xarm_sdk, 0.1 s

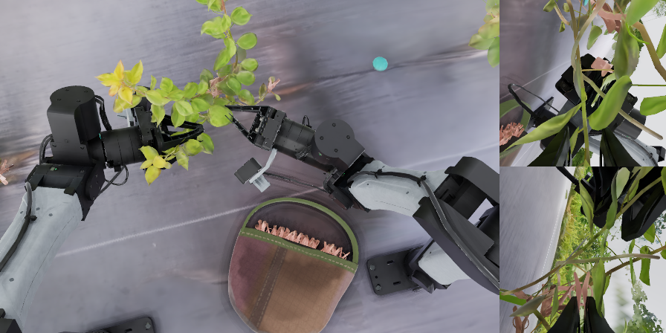R 340 -22 146, 62 79 -2, -16 16 97, 7. L 315 45 159, 2 -96 -29, 39 -26 88, 22. Camera 135 -2 828, 16 -4 -99, -24 -97 0
right.set_servo_cartesian([339.8, -21.9, 146.3, 91.4, 13.1, 142.3])
right.set_gripper_position(58)
left.set_servo_cartesian([314.7, 44.7, 159.1, 108.3, 21.7, 8.0])
left.set_gripper_position(192)

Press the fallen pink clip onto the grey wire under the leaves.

right.set_servo_cartesian([342.5, -17.0, 147.3, 91.7, 12.8, 142.0])
right.set_gripper_position(1)
left.set_servo_cartesian([319.6, 45.7, 175.0, 106.3, 18.3, 7.3])
left.set_gripper_position(163)
